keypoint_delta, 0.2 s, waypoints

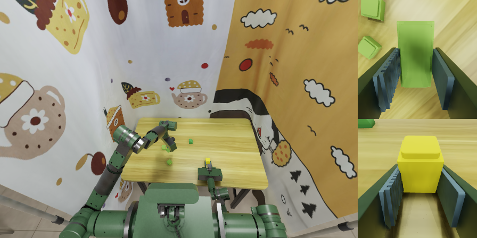R 180 1076 552, 5 41 91, 100 0 -6, 31. L -93 982 623, 10 99 7, 60 -1 -80, 31. Camera 1094, -2 73 68, 100 3 0

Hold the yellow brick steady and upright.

R500500500531500498469500502 L501499502483500525520500475
